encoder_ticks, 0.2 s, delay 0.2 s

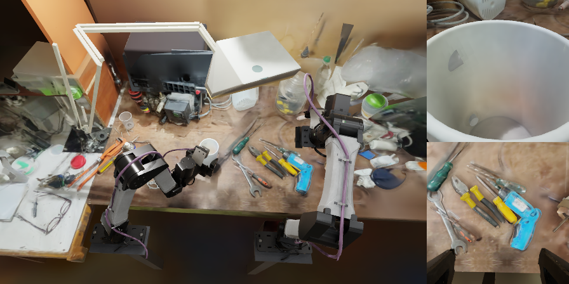R joints -12 76 91 -79 -6 -11, 280 -352 311, 45 1 -89, 1 -100 -1, 66. L joints -48 121 37 67 -15 -6, 346 -4 63, 81 -50 -29, -52 -85 1, 89. Camera -187 -48 986, 55 2 -84, 5 -100 1
1910,2911,3086,1146,1980,1918,66,1504,3430,2464,2814,1876,1984,89

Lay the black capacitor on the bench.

1830,2965,3060,1204,1987,1943,65,1470,3324,2347,2836,1842,1976,90
